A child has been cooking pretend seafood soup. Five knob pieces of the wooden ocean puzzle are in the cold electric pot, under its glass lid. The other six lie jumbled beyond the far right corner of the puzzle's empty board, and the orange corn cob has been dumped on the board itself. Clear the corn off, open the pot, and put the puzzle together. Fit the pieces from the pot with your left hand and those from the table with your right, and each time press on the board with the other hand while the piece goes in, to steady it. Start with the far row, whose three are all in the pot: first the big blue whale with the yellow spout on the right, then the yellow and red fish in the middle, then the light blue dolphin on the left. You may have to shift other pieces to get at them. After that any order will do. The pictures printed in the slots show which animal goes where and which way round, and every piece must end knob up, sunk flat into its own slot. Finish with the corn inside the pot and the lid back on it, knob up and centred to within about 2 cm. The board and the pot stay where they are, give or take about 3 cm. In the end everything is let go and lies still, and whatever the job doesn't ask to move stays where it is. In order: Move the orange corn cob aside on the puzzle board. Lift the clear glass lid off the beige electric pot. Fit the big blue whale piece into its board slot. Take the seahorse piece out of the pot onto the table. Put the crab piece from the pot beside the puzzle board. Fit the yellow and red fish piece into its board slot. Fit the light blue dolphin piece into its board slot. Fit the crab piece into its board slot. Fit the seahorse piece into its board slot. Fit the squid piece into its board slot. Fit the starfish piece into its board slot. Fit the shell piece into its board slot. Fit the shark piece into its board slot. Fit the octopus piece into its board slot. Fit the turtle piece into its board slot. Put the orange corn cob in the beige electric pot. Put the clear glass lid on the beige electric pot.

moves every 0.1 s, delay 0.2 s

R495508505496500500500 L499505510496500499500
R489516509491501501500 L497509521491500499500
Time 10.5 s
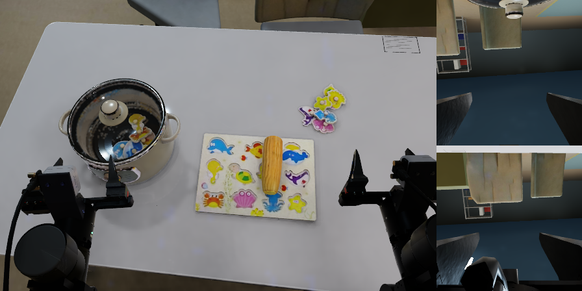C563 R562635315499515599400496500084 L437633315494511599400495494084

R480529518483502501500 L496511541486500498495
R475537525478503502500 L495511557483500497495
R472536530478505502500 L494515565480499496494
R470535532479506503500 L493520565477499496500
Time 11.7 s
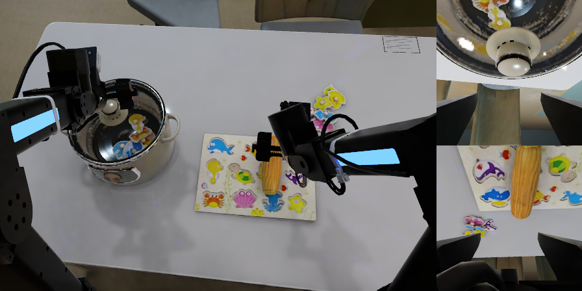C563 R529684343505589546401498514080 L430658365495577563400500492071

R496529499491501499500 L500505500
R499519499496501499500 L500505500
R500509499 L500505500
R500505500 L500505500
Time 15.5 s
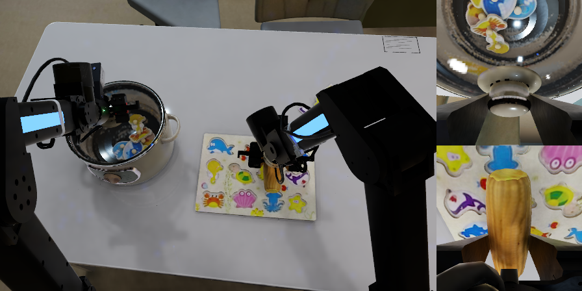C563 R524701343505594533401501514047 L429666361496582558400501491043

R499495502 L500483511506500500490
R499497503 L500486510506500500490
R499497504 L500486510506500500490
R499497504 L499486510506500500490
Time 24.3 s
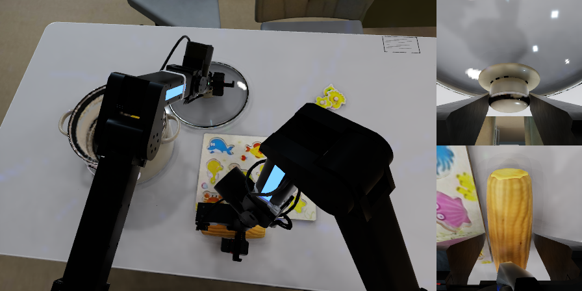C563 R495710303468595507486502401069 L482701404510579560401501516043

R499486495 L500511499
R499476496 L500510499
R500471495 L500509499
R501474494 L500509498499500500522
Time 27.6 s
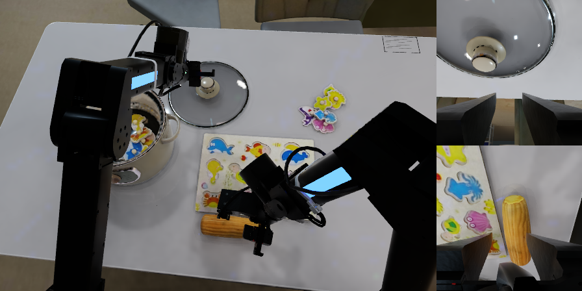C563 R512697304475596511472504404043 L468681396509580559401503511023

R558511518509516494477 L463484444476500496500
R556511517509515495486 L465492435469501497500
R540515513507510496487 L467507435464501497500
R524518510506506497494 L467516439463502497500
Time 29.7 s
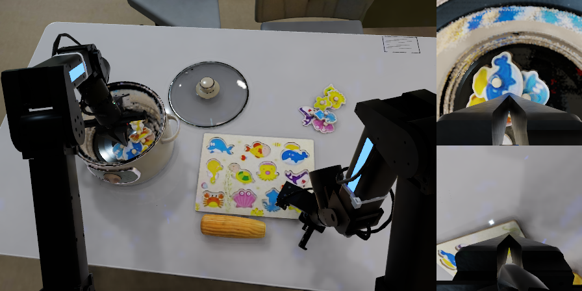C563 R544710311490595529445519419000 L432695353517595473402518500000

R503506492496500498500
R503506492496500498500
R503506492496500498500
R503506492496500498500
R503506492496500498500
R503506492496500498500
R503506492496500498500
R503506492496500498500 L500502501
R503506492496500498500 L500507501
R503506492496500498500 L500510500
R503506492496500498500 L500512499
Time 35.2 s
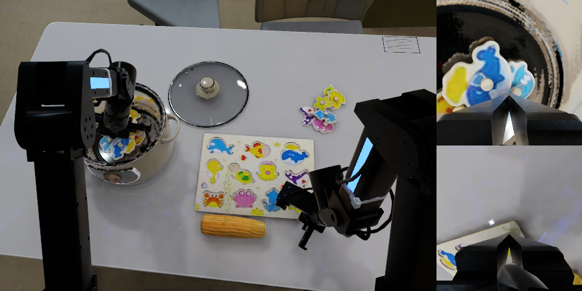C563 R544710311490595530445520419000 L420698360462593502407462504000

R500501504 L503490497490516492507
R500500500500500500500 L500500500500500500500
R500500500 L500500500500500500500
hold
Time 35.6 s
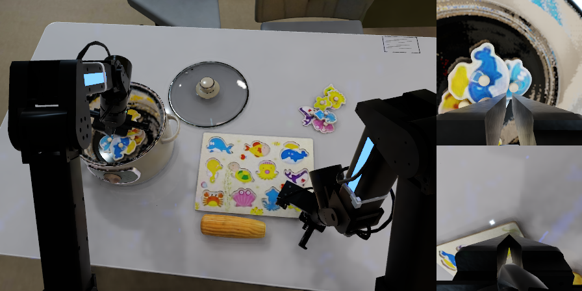C563 R544710311491595530445520419000 L421695360467594500406467514008

L500497502
L499498500
L499498500
L500496499496503498519
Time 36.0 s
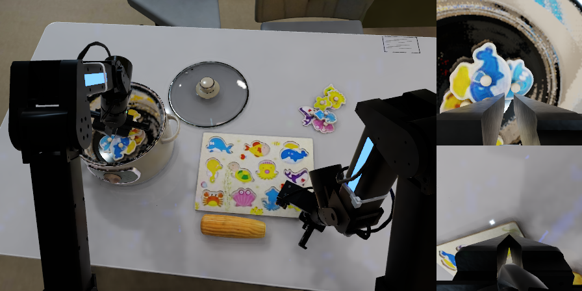C563 R544710311491595530445520419000 L421695360467594500406467513010

L502493497492505495519
L507497491484512486510
L512503483476518480500
L510508482480515483500
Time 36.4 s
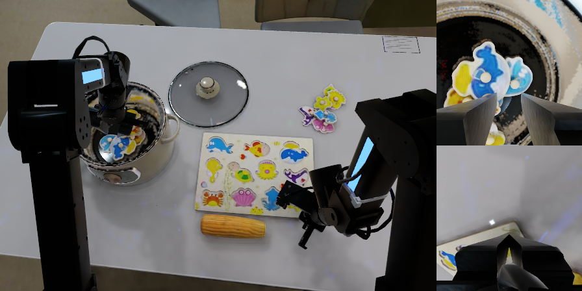C563 R544710311491595530445520419000 L422693360472596497406473520027

L508509485486510489500
L504505493494505495500
L502502497497502498500
hold
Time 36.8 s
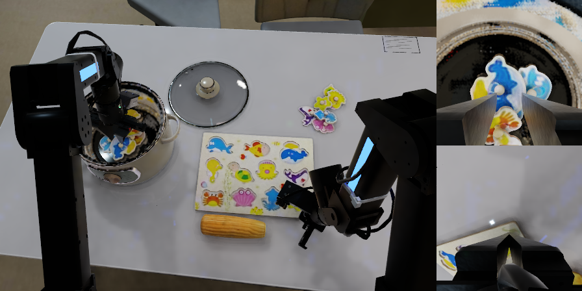C563 R544710311491595530445520419000 L425696356488597480407496538028

hold
L500501497
L500501498
hold
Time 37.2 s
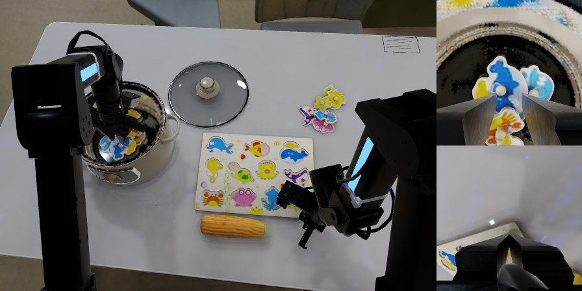C563 R544710311491595530445520419000 L425696356488597479408497538028

hold
hold
hold
hold
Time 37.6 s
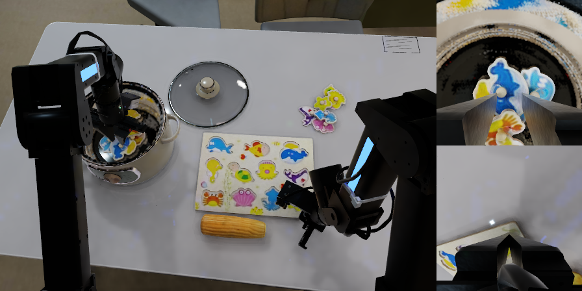C563 R544710311491595530445520419000 L425696356488597479408497538028

L501503500
L500505500
L500505500
L500506502
L500507502
L501507501
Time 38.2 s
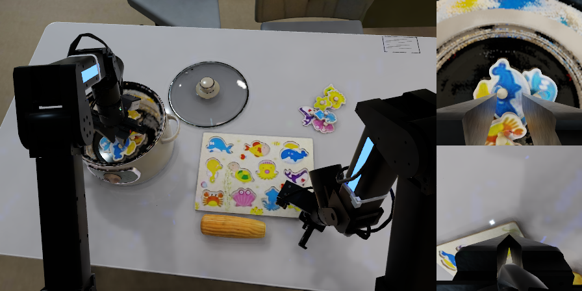C563 R544710311491595530445520419000 L425698355488597478408498538028

L501507502
L501509501
L500500500
hold
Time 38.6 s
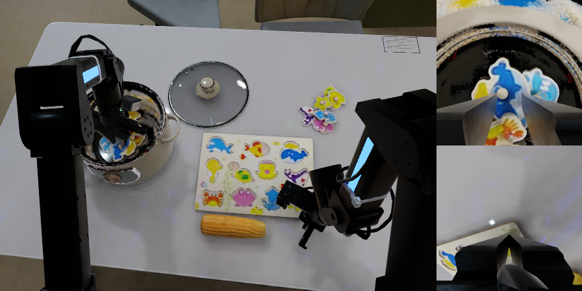C563 R544710311491595530445520419000 L425699355488597478408498538028

hold
hold
L500500500500500500485
L500499500500500500485
L500499500500500500478
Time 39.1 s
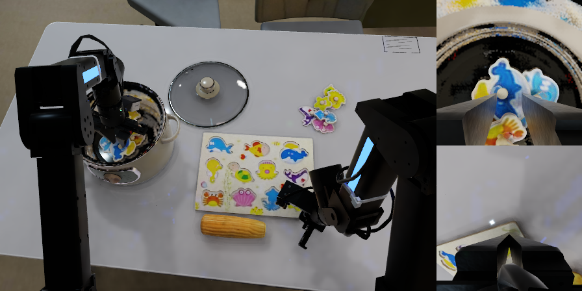C563 R544710311491595530445520419000 L425698355489597477408498538022

L500499501500500500485
L499499502500500500490
L499499502501500500490
L499500501501500500490
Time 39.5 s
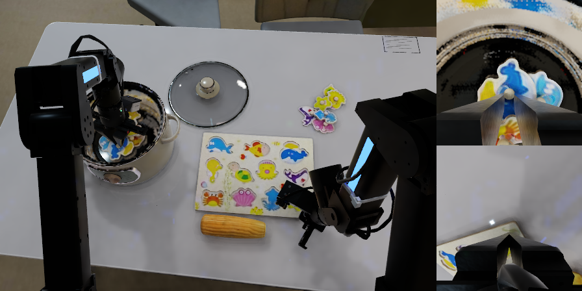C563 R544710311491595530445520419000 L425698355489597477408498538011

L498498496
L496496490
L495493489
L495490491
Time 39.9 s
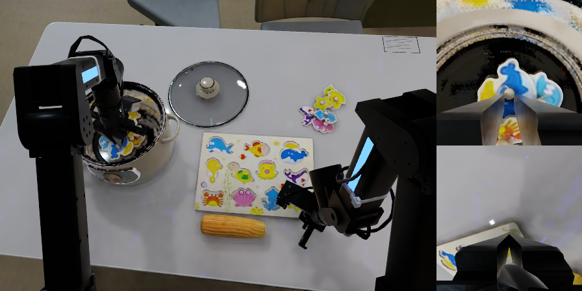C563 R544710311491595530445520419000 L424698353489597478408498538011

L498482497
L500477501
L500474501
L500473500
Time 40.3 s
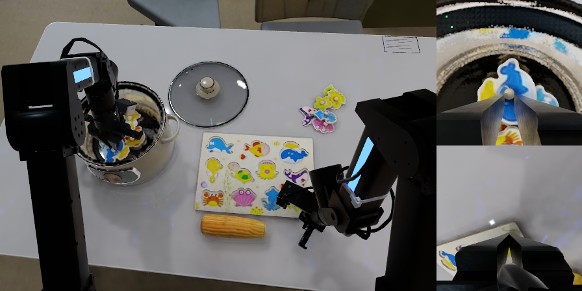C563 R544710311491595530445520419000 L423695351489597478407498538011

L499482499
L499491499
L500497499
L500497499
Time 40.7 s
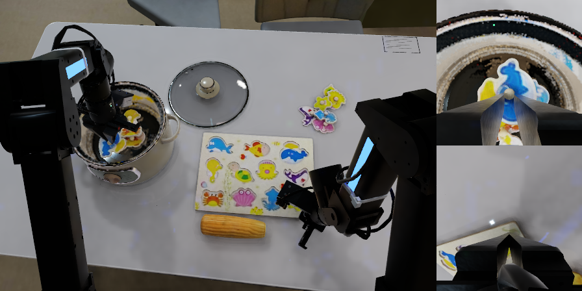C563 R544710311491595530445520419000 L423688351489597479408498538011

L500497500
L500497500
L500497501
hold
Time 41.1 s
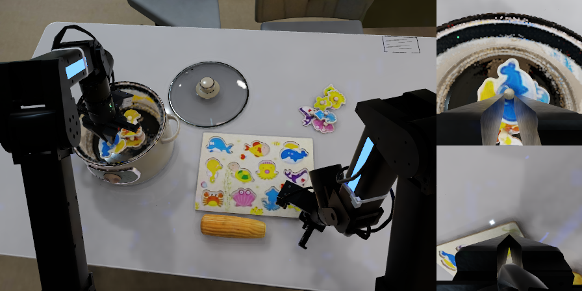C563 R544710311491595530445520419000 L423687351489597478408498538011

hold
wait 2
R501501497499500500500 L500492500
R502503493497500499500 L501484499500499500490
R503504490496500499500 L504467495504488500490
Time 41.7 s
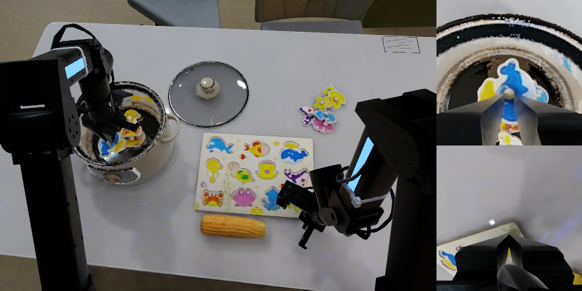C563 R544710311491595530445520419000 L423686351489597478408498538011

R503505489496500499500 L507455490508477499490
R503505487495500499500 L518454485512461495490
R504506486494500498500 L526461481514451493490
R504506486494500498500 L541479479513446490490
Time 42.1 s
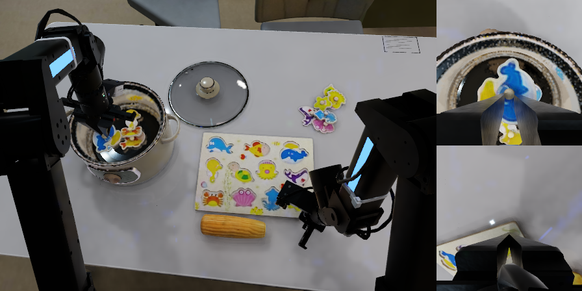C563 R544710311491595530445520419000 L425673348493598483402496521011

R504505486494500498500 L551492481512444488490
R504505486494500499500 L550510480508443487490
R504506486494500499500 L543519479505442487490
R504505486494500499500 L528534476501441490490
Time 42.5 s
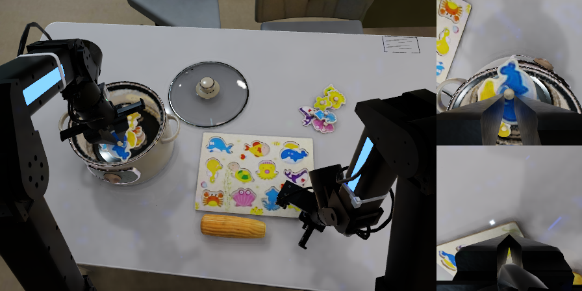C563 R544710311491595530445520419000 L444666336513599499414511450011

R504505486495500498500 L519543475499442490490
R504506486494500498500 L514549474496442490490
R504506486494500498500 L513549475496442490490
R504505486494500499500 L514550475495443489490
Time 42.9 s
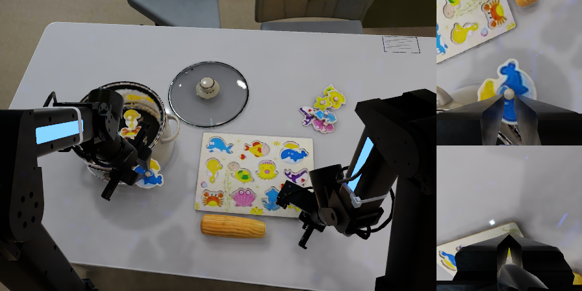C563 R544710311491595530445520419000 L452680323521598506462514408011

R504505486495500499500 L513550474494443489490
R504506486494500499500 L511544482496453490490
R504505486494499498500 L508539489497463492490
R504505486494499498500 L505526500500479495490
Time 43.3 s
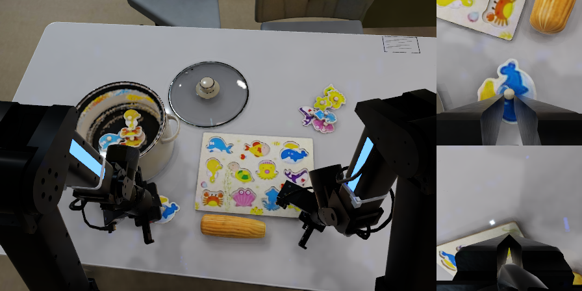C563 R544710311491595530445520419000 L457702308526596512537502407011

R504506486494500498500 L502516504502490497490
R504505486495500499500 L500509503502496499490
R504505486495499499500 L500507500
R504505486495499499500 L500506500
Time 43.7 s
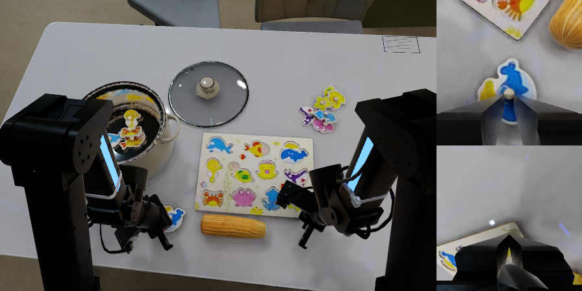C563 R544710311491595529445520419000 L459709309527595517552500415011

R504505486494500498500 L499505498
R504506486494500498500 L498503498
R504506486494499498500 L498502498
R504505486494499498500 L498501497
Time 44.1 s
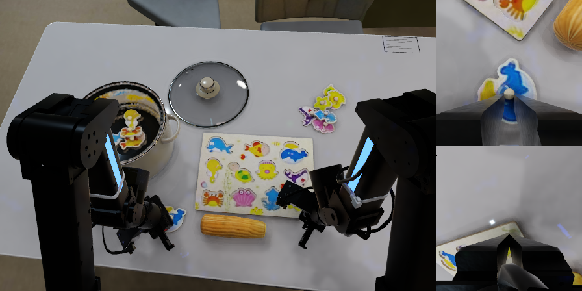C563 R544710311490595530445520419000 L459711310528594518553501415011

R504505486495500498500 L498501497
R504506486495500498500 L498501497
R504505486495499498500 L499501498
R504505486494500499500 L499501498
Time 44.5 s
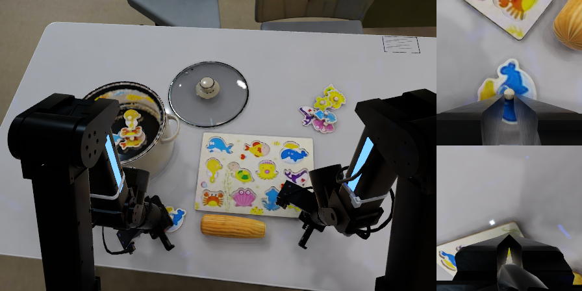C563 R544710311491595530445520419000 L459711310528594518553501415011

R504506486494500499500 L499501498
R504505486494499499500 L499501498
R504505486494499498500
R504506486494500498500
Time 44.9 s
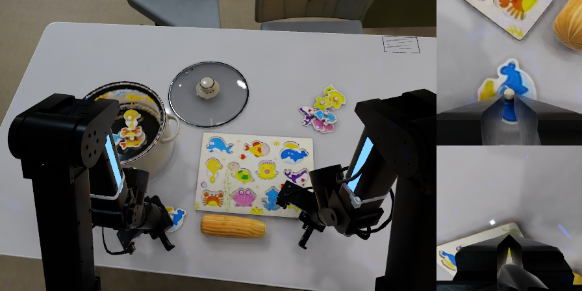C563 R544710311491595530445520419000 L459711310528594519553501415011

R504505486494500498500
R504505486495499498500
R504506486494499498500 L500500500500500500514
R504505486495500499500 L500500501500500499507
R504505486494500499500 L501498501500500499510
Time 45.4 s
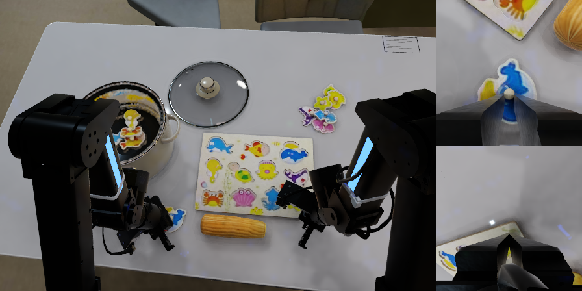C563 R544710311491595530445520419000 L459712310528594519553501415012

R504505486494499498500 L501497501500501499505
R504506486494499498500 L501492501500501500507
R504506486495500498500 L502487502501501499505
R504505486495500498500 L502486503502501499505
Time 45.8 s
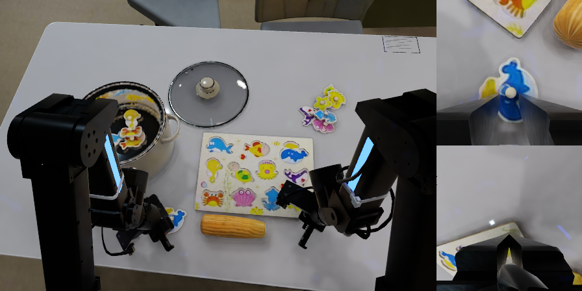C563 R544710311491595529445520419000 L459711309528594517554500416023

R504505487495499499500 L502488502
R504506486494499499500 L501491502503509501500
R504505486494500499500 L501493502506518503500
R504505486494500498500 L502493503511534506500
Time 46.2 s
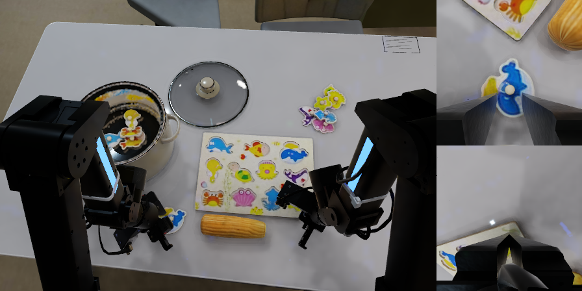C563 R544710311490595530445520419000 L459707309528595517551501414028

R504506486494500498500 L502491504515547508500
R504506486495499498500 L505493504518555508500
R504505486495499498500 L507495504519558507500
R504505487495500498500 L510498504520559506500
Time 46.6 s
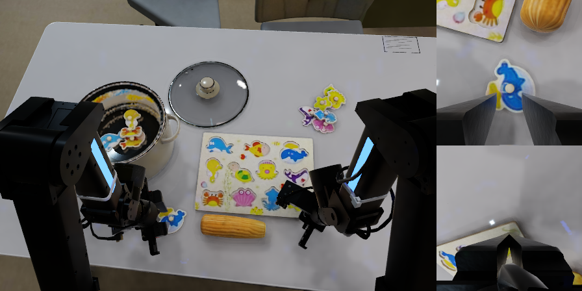C563 R544710311491595530445520419000 L459705309527595517512515402028

R504506486494500498500 L512499504521559506500
R504505486494500498500 L513499504523559506500
R504505486494499498500 L514499506525559505500
R504506486494500499500 L512499507526559504500
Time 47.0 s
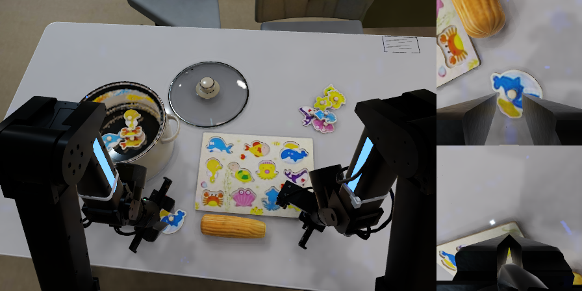C563 R544710311491595530445520419000 L461705308532593517437534430028

R504506486494500499500 L510499508527559503500
R504505486495500499500 L505499509529558502500
R504505486495499498500 L501500509531557500500
R504505486494499498500 L499499510534556499500
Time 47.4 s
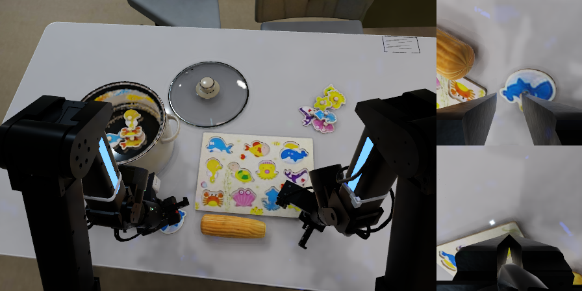C563 R544710311491595530445520419000 L463707308539590518408540499028

R504506486494499498500 L499499511535556499500
R504506486494500498500 L499498511537554499500
R504505486495500499500 L499498510538553499500
R504505486495499499500 L501497507532542498500
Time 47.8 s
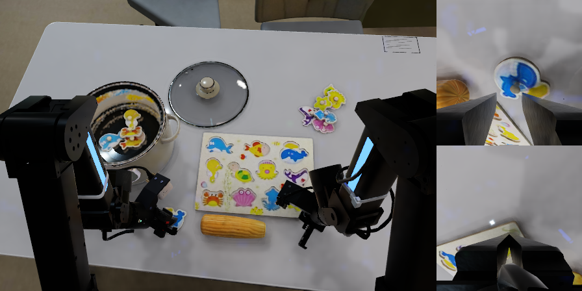C563 R544710311491595530445520419000 L460709310551584521431525568028

R504505486494499498500 L503496506525531498500
R504505486494500498500 L505495504515518497500
R504506486494500498500 L505494504508508497500
R504506486495499498500 L505494503504503496500
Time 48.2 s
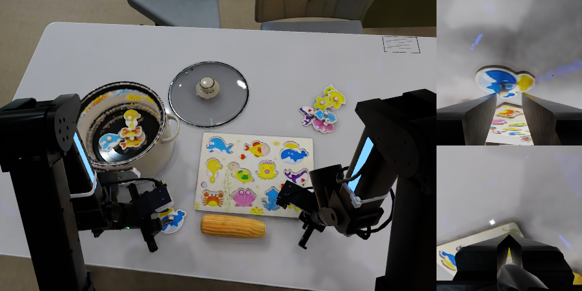C563 R544710311491595530445520419000 L459709311558579522462503592028

R504505486495499498500 L505495503503502496500
R504505487495500499500 L505495504503502496500
R504506486494500499500 L505495504503502496500
R504505486494500498500 L503496503502501498500
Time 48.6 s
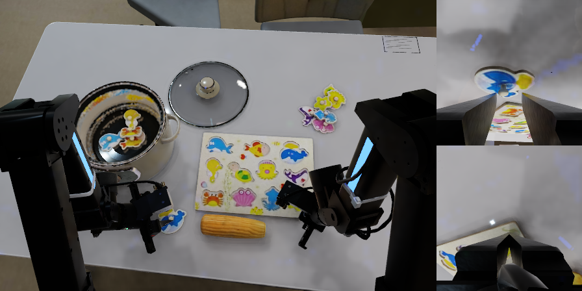C563 R544710311491595530445520419000 L459709311560577522466500594028

R504505486494499498500 L502497502
R504505486494499498500 L501498502
R504505486494499499500
R504506486494500499500
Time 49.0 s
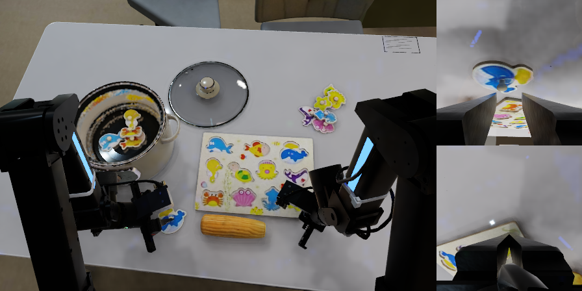C563 R544710311491595529445520419000 L460708311561576523466499594028

R504506486495500499500
R504505486495500498500
R504505487495499498500
R504506486494499498500
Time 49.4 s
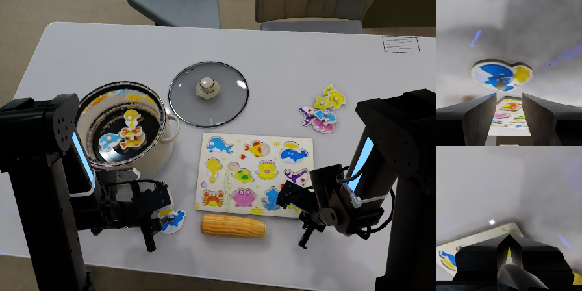C563 R544710311490595530445520419000 L460708312561576523467499594028

R504505486494500498500
R504505486494500498500 L501502497
R504506486494499498500 L502504495
R504506486494499498500 L502504495500499499500
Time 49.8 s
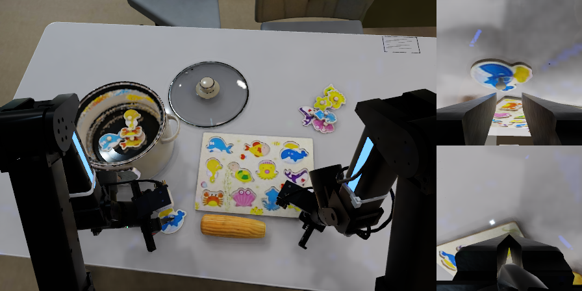C563 R544710311491595530445520419000 L460708312561576523467498594028

R504505486494500498500 L501505498
R504505486495500499500 L500507500
R504506486495499499500 L500506500
R504505486495499499500 L500506499
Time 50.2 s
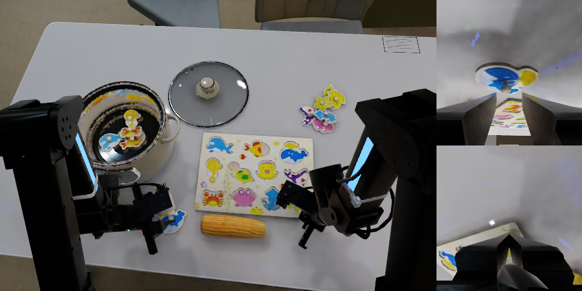C563 R544710311491595529445520419000 L461710310562575523466499594028

R504505486494500498500 L500508499
R504506486494500498500 L500506499
R504506486494500498500 L500505500
R504505486494499498500 L498508499
